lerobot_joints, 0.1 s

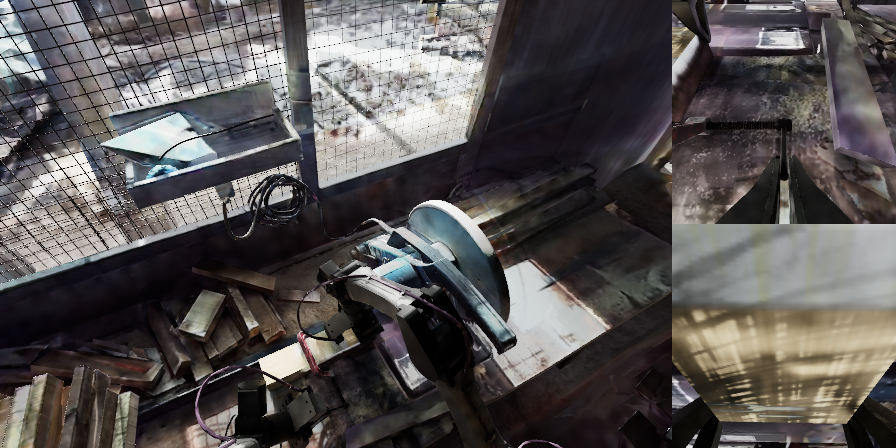R joints 33 132 103 -66 15 -77, 376 -39 37, 7 -26 -96, 94 34 -2, 70. L joints -2 71 2 15 56 48, 172 87 43, 31 -83 -46, -94 -35 1, 5. Camera -90 59 908, 70 -4 -71, -9 -100 -3
{"right_j1.pos": 32.7, "right_j2.pos": 131.7, "right_j3.pos": 103.5, "right_j4.pos": -66.4, "right_j5.pos": 14.8, "right_j6.pos": -76.6, "right_grip.pos": 78, "left_j1.pos": -1.7, "left_j2.pos": 70.7, "left_j3.pos": 1.7, "left_j4.pos": 15.1, "left_j5.pos": 55.7, "left_j6.pos": 48.1, "left_grip.pos": 6}

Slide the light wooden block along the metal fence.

{"right_j1.pos": 36.2, "right_j2.pos": 132.9, "right_j3.pos": 106.0, "right_j4.pos": -67.9, "right_j5.pos": 14.2, "right_j6.pos": -73.5, "right_grip.pos": 32, "left_j1.pos": -1.7, "left_j2.pos": 70.7, "left_j3.pos": 1.8, "left_j4.pos": 15.1, "left_j5.pos": 55.7, "left_j6.pos": 48.1, "left_grip.pos": 2}
